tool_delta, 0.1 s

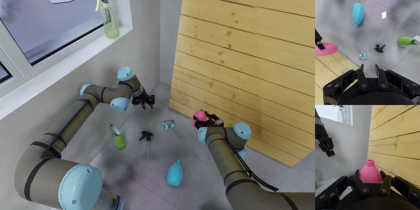R 250 812 620, -45 13 88, 89 0 45, 73. L -60 775 656, 28 94 17, -96 29 2, 41. Camera 1083, 0 76 65, 100 0 0

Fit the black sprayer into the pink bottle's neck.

R500500500500500500461 L525528593488515499501
